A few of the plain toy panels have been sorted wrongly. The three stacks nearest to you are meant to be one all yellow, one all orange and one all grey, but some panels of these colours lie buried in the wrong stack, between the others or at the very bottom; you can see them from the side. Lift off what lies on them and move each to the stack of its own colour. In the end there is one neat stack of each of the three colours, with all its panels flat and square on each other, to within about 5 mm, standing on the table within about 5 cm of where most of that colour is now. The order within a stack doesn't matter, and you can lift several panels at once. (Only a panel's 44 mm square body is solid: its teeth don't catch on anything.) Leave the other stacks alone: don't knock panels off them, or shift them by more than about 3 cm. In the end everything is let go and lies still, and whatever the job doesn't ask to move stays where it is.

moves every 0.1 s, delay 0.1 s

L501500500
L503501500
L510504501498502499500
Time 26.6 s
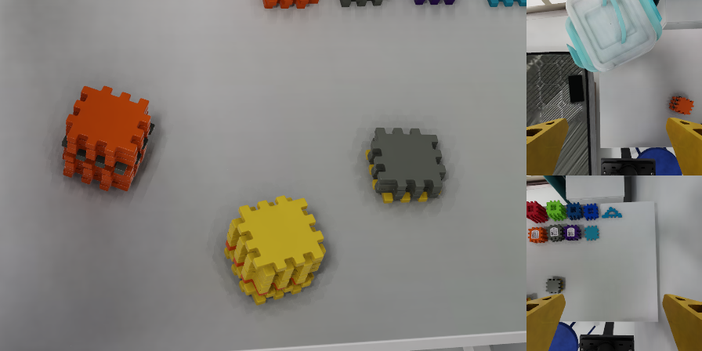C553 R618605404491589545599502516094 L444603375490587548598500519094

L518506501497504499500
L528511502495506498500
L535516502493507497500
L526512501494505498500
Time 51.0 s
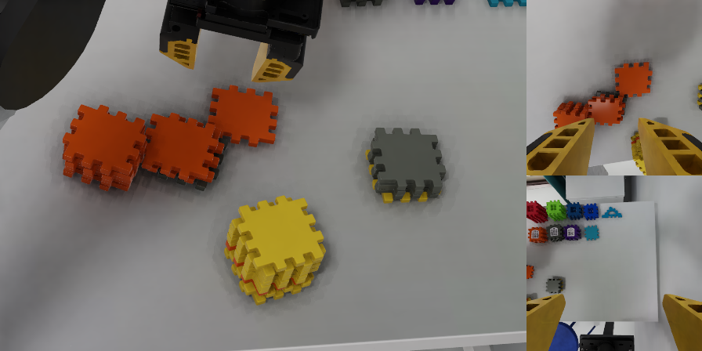C553 R618605404491589545599502516094 L517661387497600504599503487041

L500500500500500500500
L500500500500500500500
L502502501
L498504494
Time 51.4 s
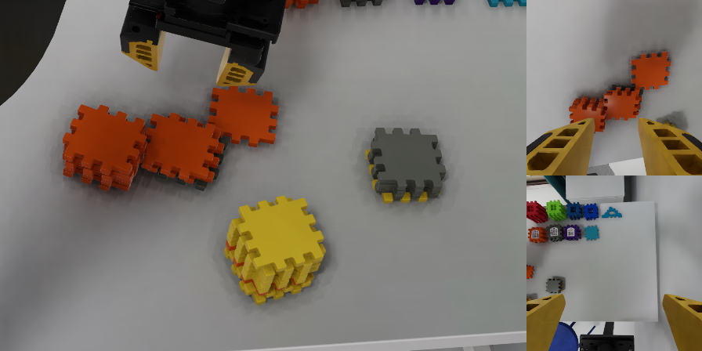C553 R618605404491589545599502516094 L516660388497600505599504487041

L500504494
L503504494496501499538
L505504495494500498538
L514506498494499498519
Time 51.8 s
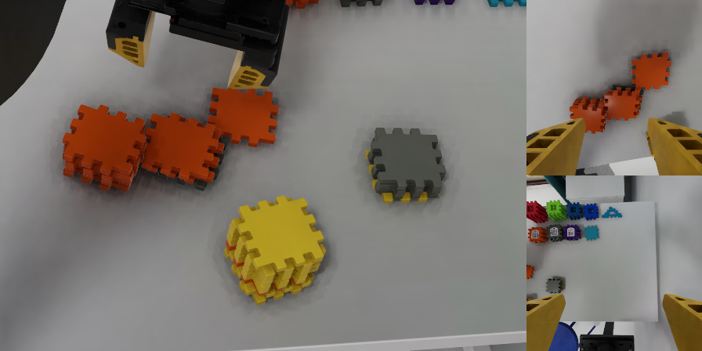C553 R618605404491589545599502516094 L516660388497600505599504487077

L524508503495498497500
L531517505496497497500
L534523504496496497500
L527520499495497498500
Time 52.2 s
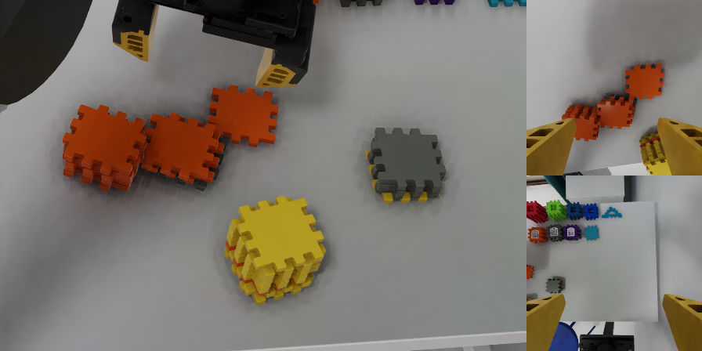C553 R618605404491589545599502516094 L521665390496600503599505490077

L524520500497498497500
L522519501498498497500
L522519500498499497500
L517520497497499497500
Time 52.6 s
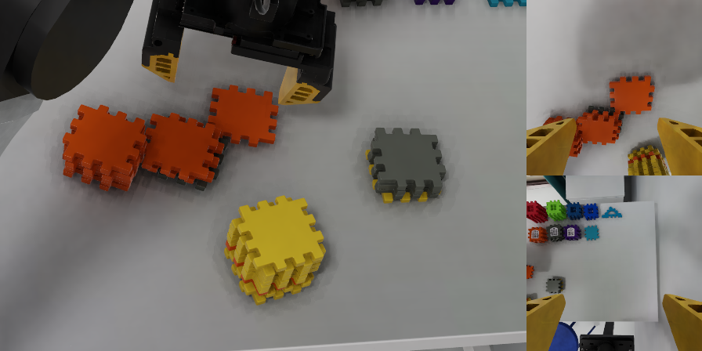C553 R618605404491589545599502516094 L526670392496600503600504493077

L513518496497500497500
L510517495497500497500
L507517491495501499500
L505519488494501499500
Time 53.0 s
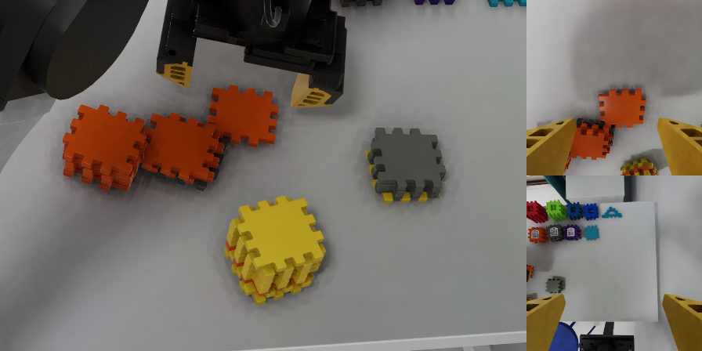C553 R618605404491589545599502516094 L527672394498600506600502494077

L504521487494501500500
L504522487494501500500
L503521486494501500500
L503520486494501500495
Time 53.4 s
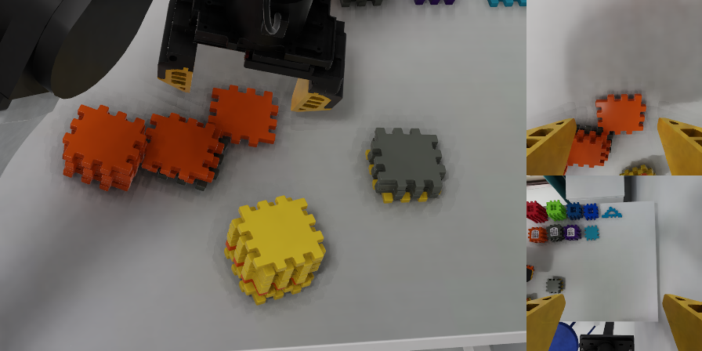C553 R618605404491589545599502516094 L528674394498600506600502494077

L503519486494501500495
L504517487494501500500
L503516486493501500500
L503515486494501500500
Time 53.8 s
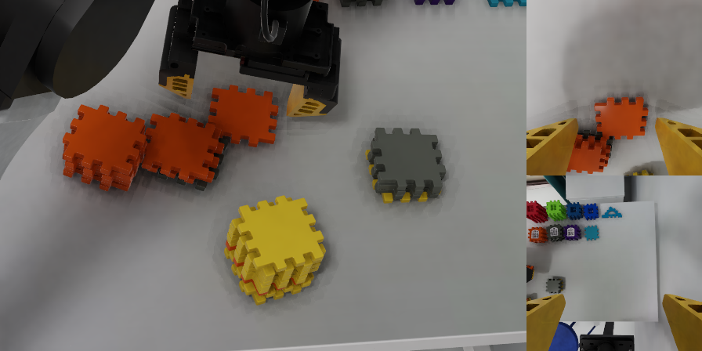C553 R618605404491589545599502516094 L527675394498600505600502494074

L504514486494501500500
L504513486494501500500
L504513487494502500500
L503511488495502500500
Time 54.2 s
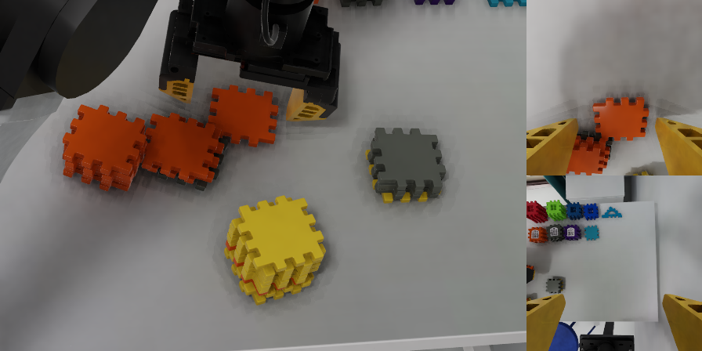C553 R618605404491589545599502516094 L528677393498600504600502494074

L502508492496501499500
L501503496
L501502497
L501502497
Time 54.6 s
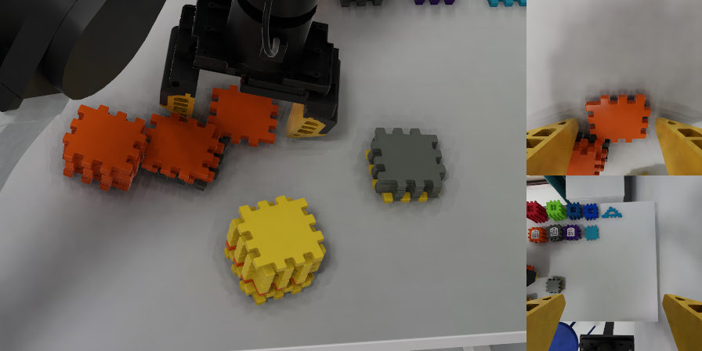C553 R618605404491589545599502516094 L528678391498600501600502493073

L500502498
L500502498
L500502498
L500502498
L500502498
L500502498
L500501498
L500502498
L500502498
L500502498
L500502498
L500502498
L500502498499500500465
L500502498499500500465
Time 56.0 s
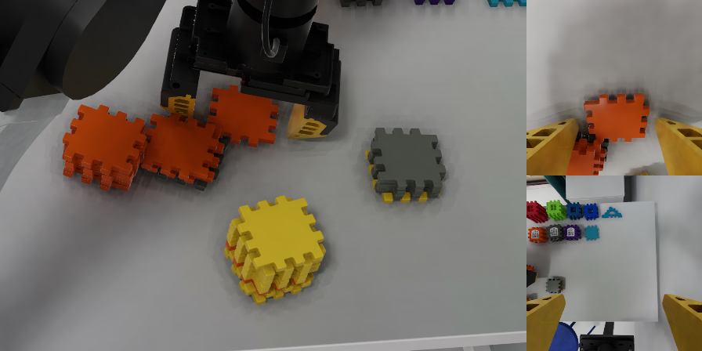C553 R618605404491589545599502516094 L528678391498600501600502493049

L500502499499500500483
L500502499
L500502499
L500502499
L500502499499500500506
L500502499
L500502499
L500502499
L500502499
L500502499
L500502499
L500502499
L500502499
L500502499
L500502499
L500502499
L500502499
L502497501500500499500
L503493503501500499500
L503477503
L503460503
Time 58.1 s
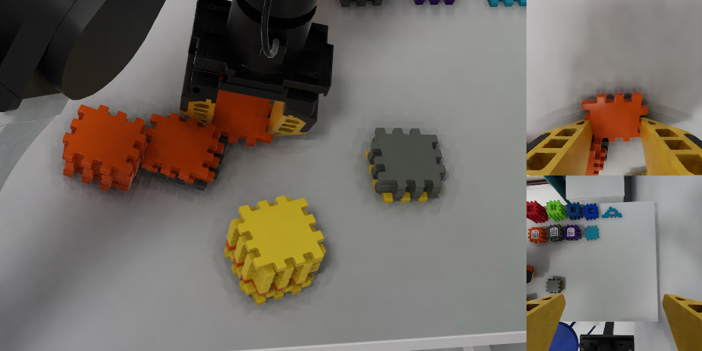C553 R618605404491589545599502516094 L528678390498600499600502493043

L501447505503501498500
L501439511508502497500
L487447505509505497500
L477453501511507496500
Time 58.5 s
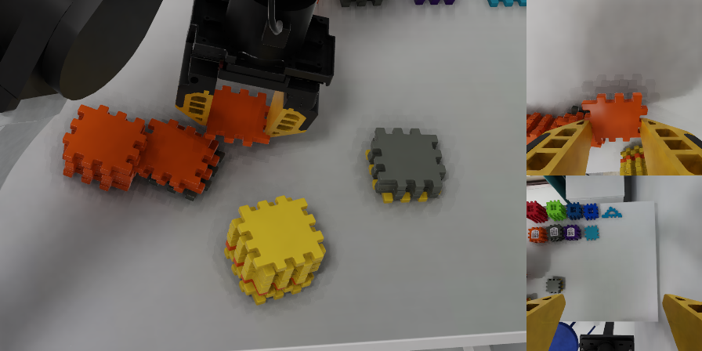C553 R618605404491589545599502516094 L526670386496600493600503492043

L469462496510509497500
L462474493508509498500
L463481494508509499500
L467482494507509500500
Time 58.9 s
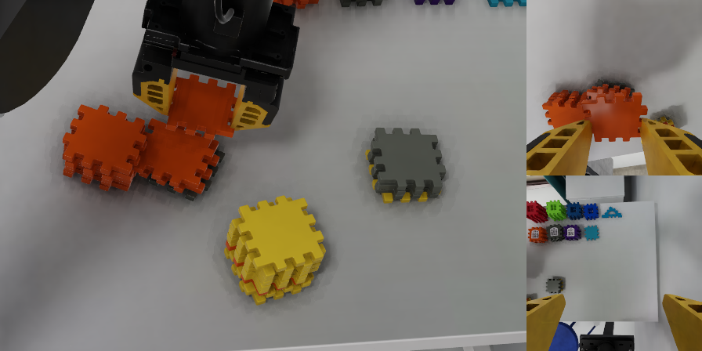C553 R618605404491589545599502516094 L515666379498600494599501483043

L473481498508508499500
L482481504508506499500
L484482506508505499500
L485484506508504500500
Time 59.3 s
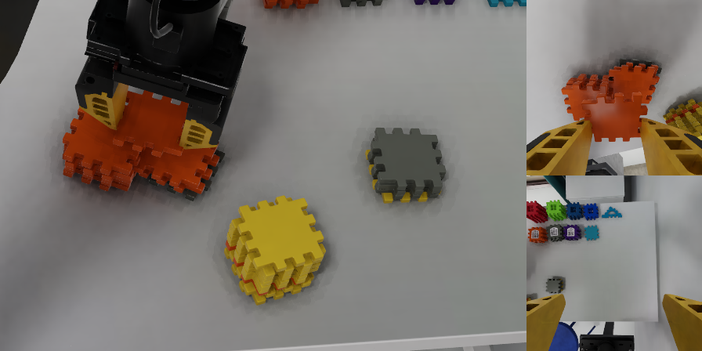C553 R618605404491589545599502516094 L510666377498600494598501478043

L484484505508504500500
L486484506508503500500
L487483508509503499500
L487484508508503500500
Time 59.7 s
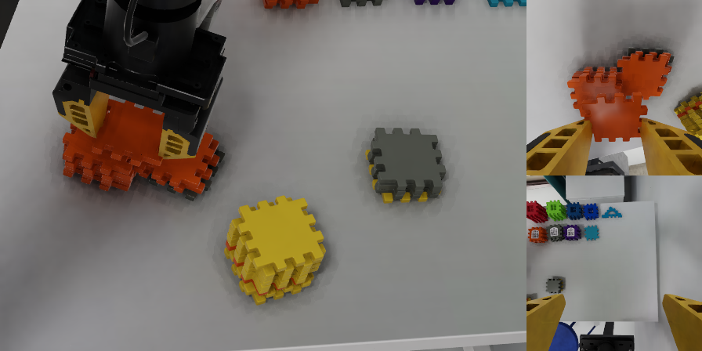C553 R618605404491589545599502516094 L507666375498600494597500475043

L487484508508502500500
L489484508508502500500
L491485509508501500500
L493485511508501500500
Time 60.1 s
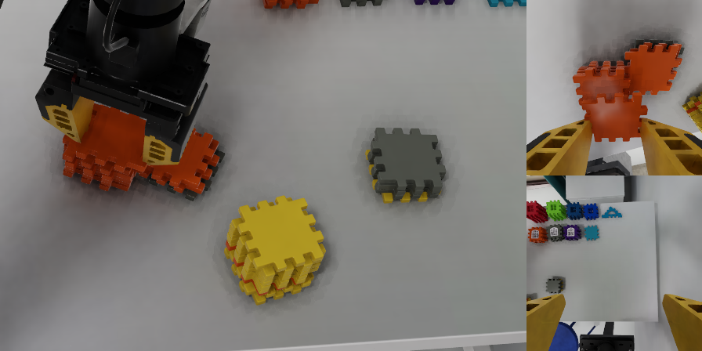C553 R618605404491589545599502516094 L504667373498600494596500473043

L494485512508500500500
L495484512508500500500
L495484512508500500500
L495484511508500500500
L495484511508500500500
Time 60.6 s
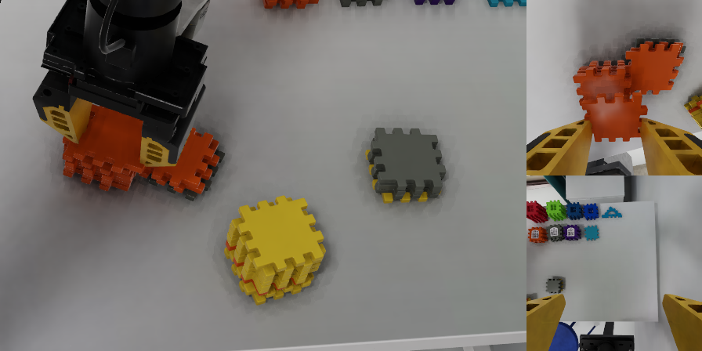C553 R618605404491589545599502516094 L504666374499600495596500472043

L495486510507500500500
L496491508505500501500
L497495506503500501500
L499497505
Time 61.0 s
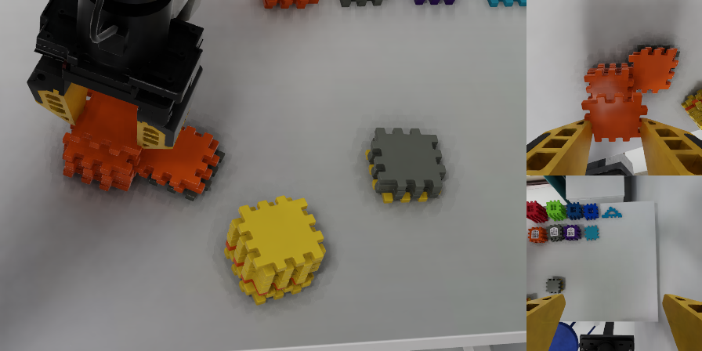C553 R618605404491589545599502516094 L503663375499600499596501472043

L500497504
L501497503
L502497503
L502497503
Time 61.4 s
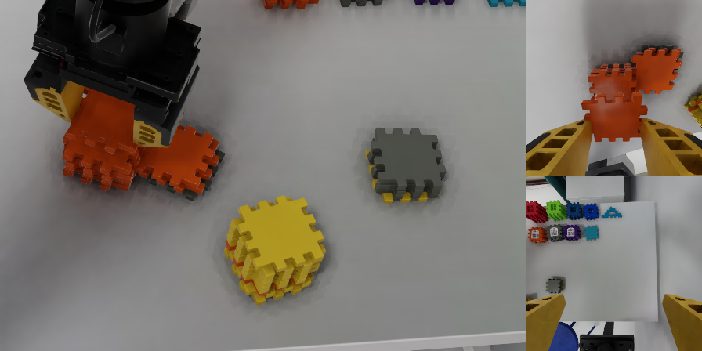C553 R618605404491589545599502516094 L503663376499600500596501472043

L502497503
L502498502
L501498501
hold
hold
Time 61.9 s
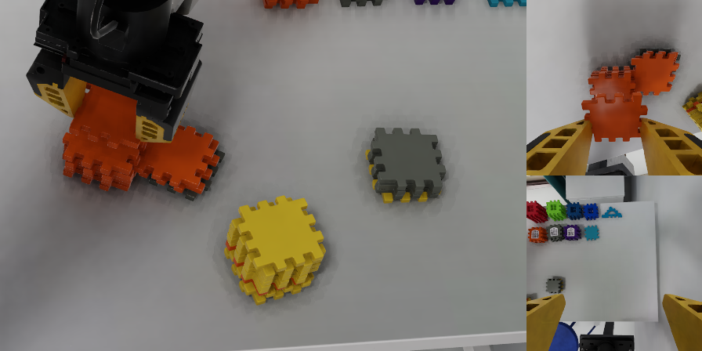C553 R618605404491589545599502516094 L503663376499600501596501472043

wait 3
L500502501
L499503502
L498509503
L498514503
L498514499
